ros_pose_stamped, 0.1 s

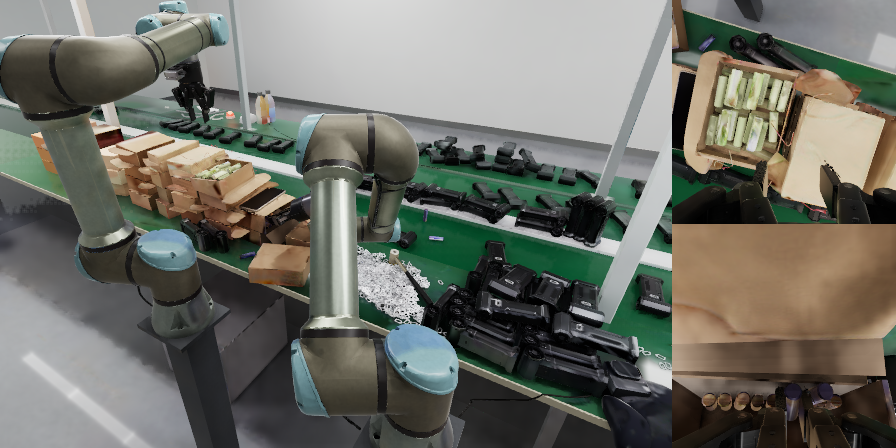R 435 359 78, -5 87 -49, -100 -6 0, 13. L 410 609 392, 8 1 -100, -26 97 -1, 44. Camera -440 -410 710, 75 45 -49, 51 -86 0
right_pose: {position: {x: 0.4355, y: 0.3588, z: 0.0777}, orientation: {x: -0.627, y: 0.594, z: 0.368, w: 0.345}}
right_gripper: {position: 0.0129}
left_pose: {position: {x: 0.4104, y: 0.6091, z: 0.3917}, orientation: {x: -0.130, y: 0.991, z: 0.002, w: 0.043}}
left_gripper: {position: 0.0440}

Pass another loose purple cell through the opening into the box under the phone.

right_pose: {position: {x: 0.4249, y: 0.3584, z: 0.0777}, orientation: {x: -0.654, y: 0.559, z: 0.389, w: 0.330}}
right_gripper: {position: 0.0000}
left_pose: {position: {x: 0.4105, y: 0.6091, z: 0.3919}, orientation: {x: -0.130, y: 0.991, z: 0.002, w: 0.043}}
